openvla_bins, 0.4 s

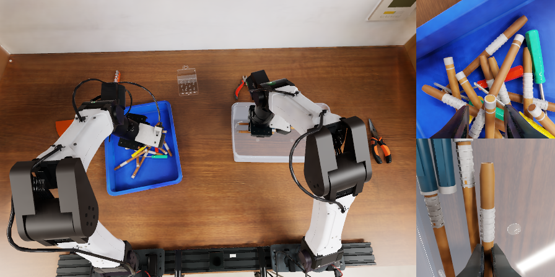R 161 -24 835, -1 37 93, -3 93 -37, 7. L -194 -3 787, 28 21 94, -23 96 -15, 28. Camera 794, 1 -37 -93

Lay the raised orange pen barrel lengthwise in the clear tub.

128 128 128 128 128 128 0 127 128 129 129 128 128 78
